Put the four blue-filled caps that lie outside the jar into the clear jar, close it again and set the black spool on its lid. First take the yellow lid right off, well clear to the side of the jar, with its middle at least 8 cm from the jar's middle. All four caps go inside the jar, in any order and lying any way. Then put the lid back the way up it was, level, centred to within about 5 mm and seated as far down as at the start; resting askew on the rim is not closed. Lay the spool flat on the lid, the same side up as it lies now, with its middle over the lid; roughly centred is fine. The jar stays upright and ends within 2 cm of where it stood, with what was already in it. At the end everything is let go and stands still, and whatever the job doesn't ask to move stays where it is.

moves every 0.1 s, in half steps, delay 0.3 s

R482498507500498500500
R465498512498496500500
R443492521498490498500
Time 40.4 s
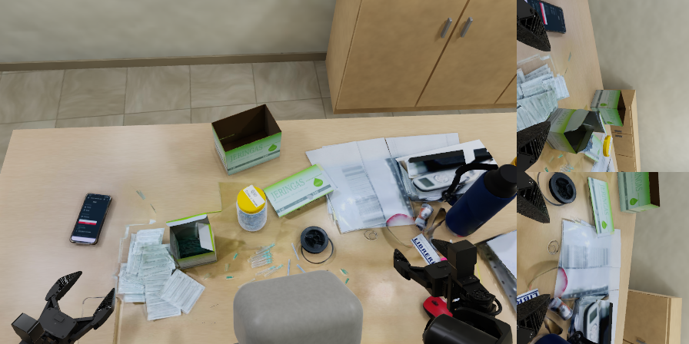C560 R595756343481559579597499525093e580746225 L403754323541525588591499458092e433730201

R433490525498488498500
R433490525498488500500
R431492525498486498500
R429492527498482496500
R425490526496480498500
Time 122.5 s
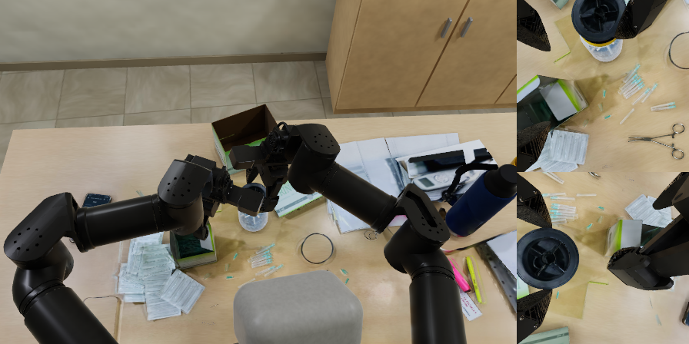C560 R494759375464593488468500595081e573697319 L470753356500600500463500407093e404679309

R494506502e496490502
R494506502e498490504
R500502506
R500498506
R500498504500500500514
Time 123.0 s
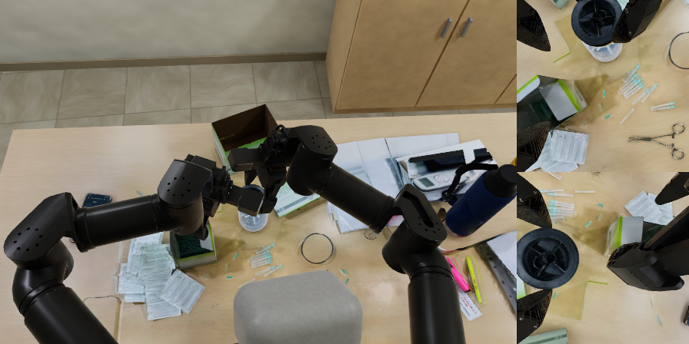C560 R493762375464593488468500595081e572697319 L470753356500600500463500407093e404679309

R500498504500500500512
R500496502500500500509
R496494500
R496494502
R496494502
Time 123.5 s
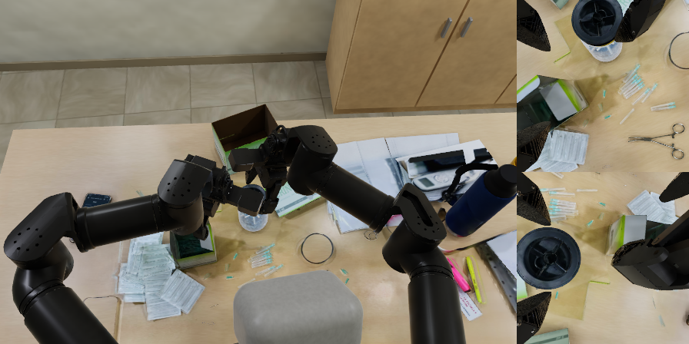C560 R493763375465593488468500595089e572697320 L470753356500600500463500407093e404679309

R498494502
hold
hold
hold
hold
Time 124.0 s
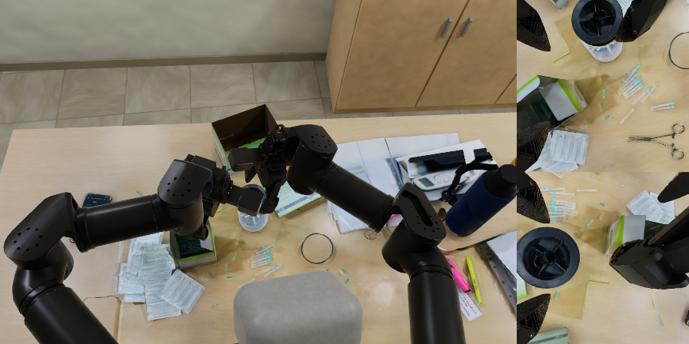C560 R493762375464593488468500595092e572696320 L470753356500600500463500407093e404679309

hold
R500484500
R500470500
R514446501
R532434500
R556432505
R572440503
R568458503
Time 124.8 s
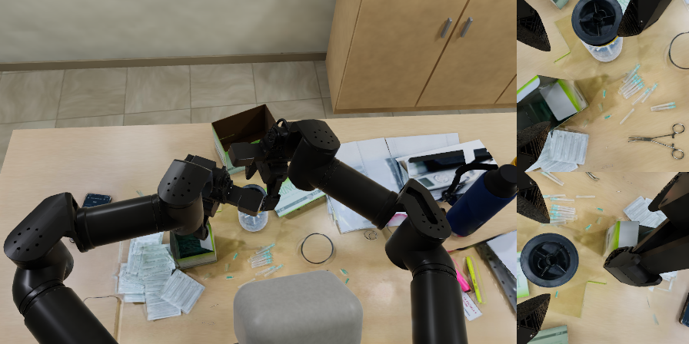C560 R495755375464593487467501595092e574693320 L470753356500600500463500407093e404679309

R548474502
R534486498
R526488501
R522490501
R514492499e516484497
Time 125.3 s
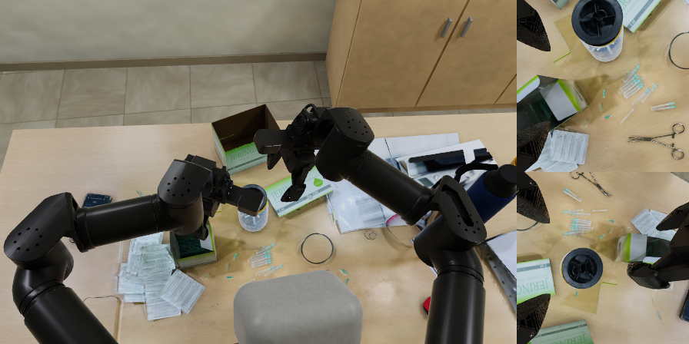C560 R509743375464593488468500595092e586688319 L470753356500600500463500407093e404679309

R512494499e516482497
R514496501
R516498501
R514500499
R512498499
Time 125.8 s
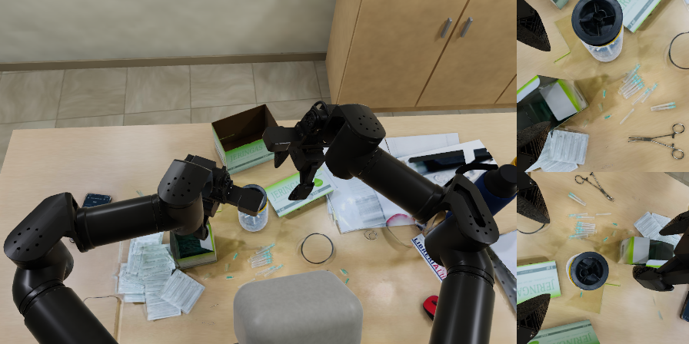C560 R513741375464592488468500595092e590686318 L470753356500600500463500407093e404679309

R512498499
R508498500
R504498500
Re504490500
Re504490500
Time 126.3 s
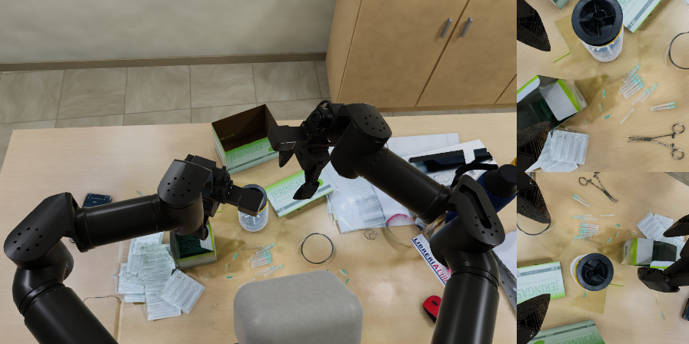C560 R516741375464593488468500595092e592685318 L470753356500600500463500407093e404679309

R504502502
hold
hold
hold
hold
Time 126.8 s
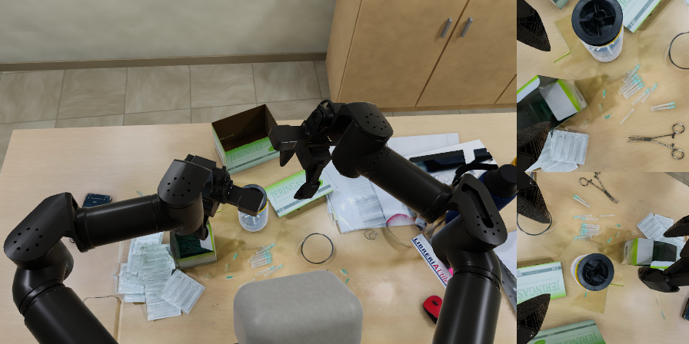C560 R516740375464593488468500595092e592684318 L470753356500600500463500407093e404679309

hold
hold
hold
hold
hold
hold
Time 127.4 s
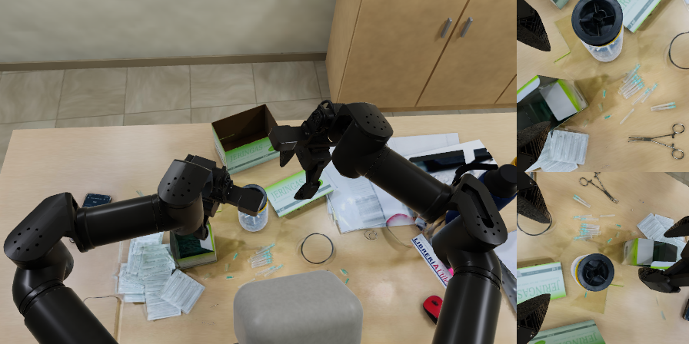C560 R516740375464593488468500595092e593684318 L470753356500600500463500407093e404679309

hold
hold
hold
hold
hold
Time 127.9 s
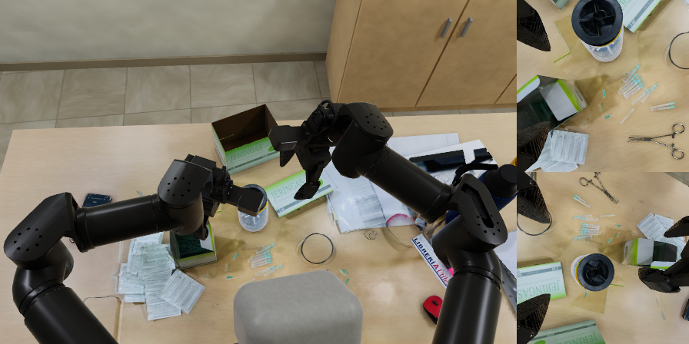C560 R516740375464593488468500595092e593684318 L470753356500600500463500407093e404679309

done
